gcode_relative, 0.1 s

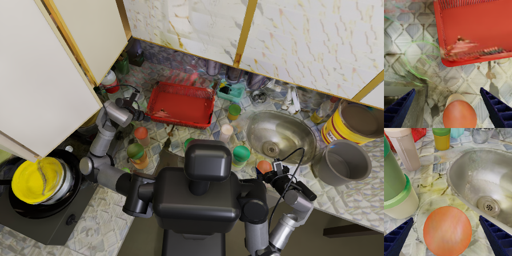R 225 -364 96, 79 29 -54, 35 -94 0, 103. L 437 326 198, 54 -12 -83, -26 -97 -2, 103. Camera -193 20 1269, 47 1 -88, 5 -100 1

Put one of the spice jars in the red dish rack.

T1 G91 G1 X-0.5 Y0.1 Z-3.2 A0.0 B0.2 C0.1 S103.4
